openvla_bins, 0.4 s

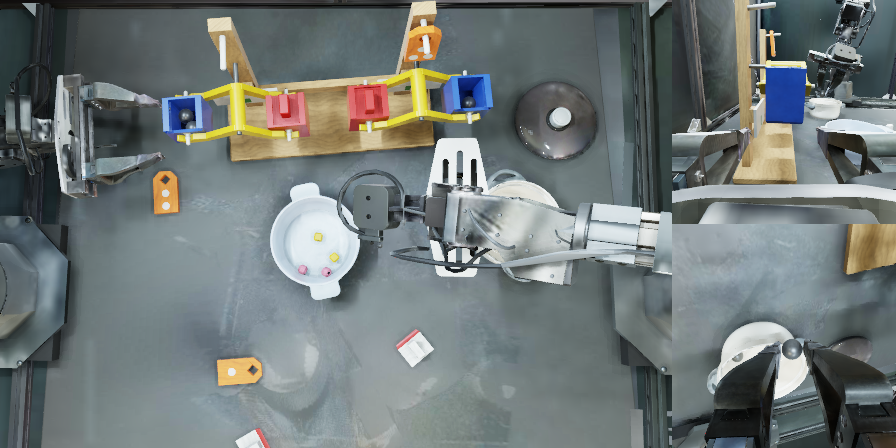R 155 -28 761, 16 -10 98, 0 -99 -10, 17. L -229 -117 765, 99 -9 -5, 9 99 -14, 59. Camera 857, -1 -12 -99

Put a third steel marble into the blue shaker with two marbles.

89 116 114 142 95 140 0 128 128 128 128 128 128 254
